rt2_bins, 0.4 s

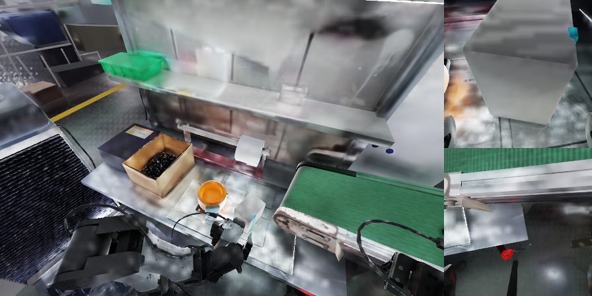R 281 -270 311, 46 1 -89, 1 -100 -1, 98. L 275 104 74, 91 4 -41, 4 -100 -1, 98. Camera 26 11 731, 61 39 -69, 55 -84 1

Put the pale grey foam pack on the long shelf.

0 128 128 128 128 128 128 0 145 122 133 118 110 126 0
